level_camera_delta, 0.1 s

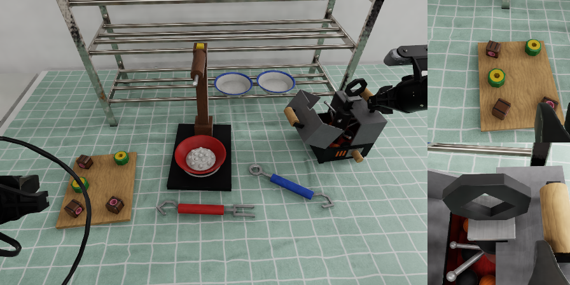R 362 368 470, -11 71 69, 99 2 15, 30. L -270 313 220, -2 61 79, 100 0 3, 14. Camera 528, 0 72 69, 100 1 0

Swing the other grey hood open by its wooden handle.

R496502510502499499501 L500500500500500500499
